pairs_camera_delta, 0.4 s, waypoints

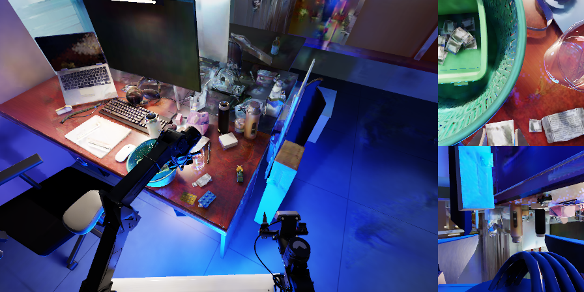R 217 257 769, -4 -56 83, -100 -1 -5, 88. L -165 72 852, -20 32 93, 92 -27 29, 19. Camera 839, 1 -65 -76

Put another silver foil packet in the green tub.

R: grip=+1 | L: position x=-105 y=-5 z=+42 rotation rx=-5.3 ry=+6.8 rz=+3.4 grip=-12
